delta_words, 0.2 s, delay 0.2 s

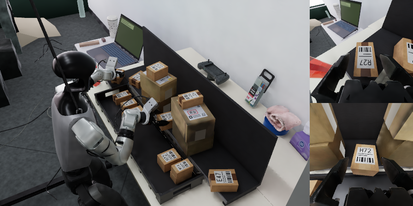R 27 897 985, 83 38 41, 44 -1 -90, 76. L -219 907 1361, 25 49 84, 96 1 -29, 71. Camera 994, -1 64 77, 100 1 0

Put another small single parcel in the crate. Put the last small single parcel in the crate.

R right 3 down 17 away 2 cw 3 open 1 L down 15 away 1 tipaway 0 open 1
